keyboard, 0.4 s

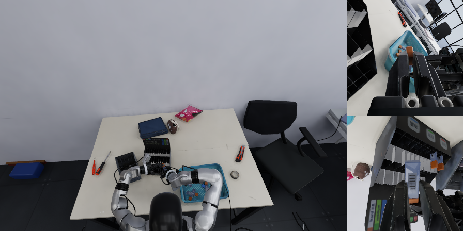R -75 931 389, -35 72 59, -83 5 -55, 15. L -102 912 417, 93 18 32, 35 -73 -59, 5. Camera 1077, -3 75 66, 100 3 0

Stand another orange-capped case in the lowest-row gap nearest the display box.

R> d8 r6 s7 l1 z13 L> d1 f2 j1 x5
